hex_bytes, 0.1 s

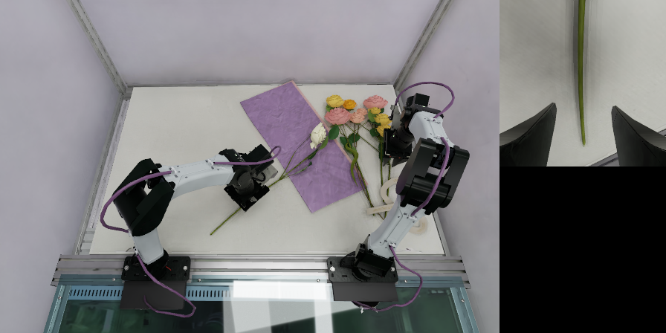R 450 881 509, 6 98 18, -99 3 17, 25. L -46 896 372, 13 98 12, 66 0 -75, 53. Camera 950, -2 87 49, 100 2 0

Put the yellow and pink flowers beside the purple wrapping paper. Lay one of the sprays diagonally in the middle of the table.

8057FE81D800800800B248037F980180080080066A
